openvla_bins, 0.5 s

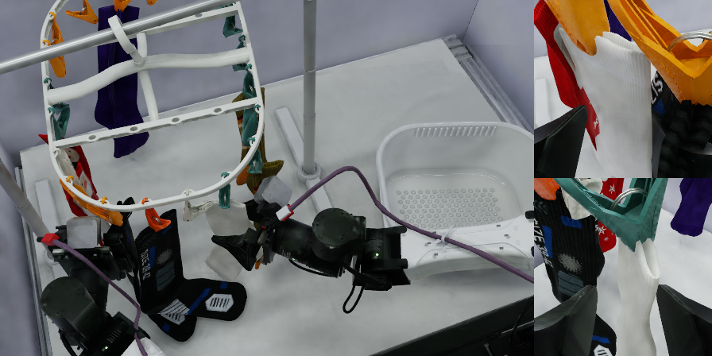R -61 73 923, -91 -34 24, 42 -77 49, 50. L -267 82 940, -5 -83 55, 100 -5 2, 50. Camera 1097, 0 -54 -84

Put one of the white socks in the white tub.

128 128 129 128 129 127 150 128 128 128 128 128 128 151
